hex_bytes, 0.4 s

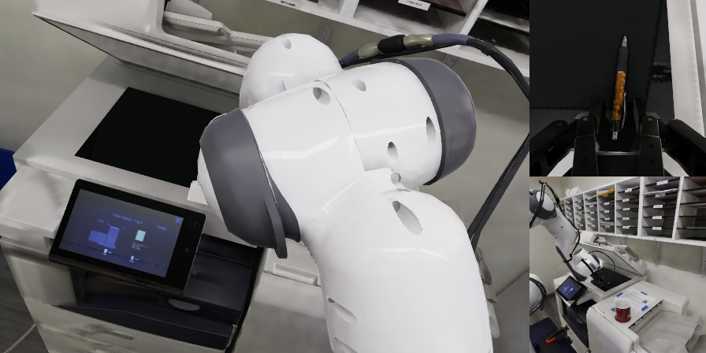R 63 698 690, 10 83 55, 99 -1 -16, 40. Camera 727, 15 70 70, 98 -21 0

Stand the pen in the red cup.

7F97FD801800800800890
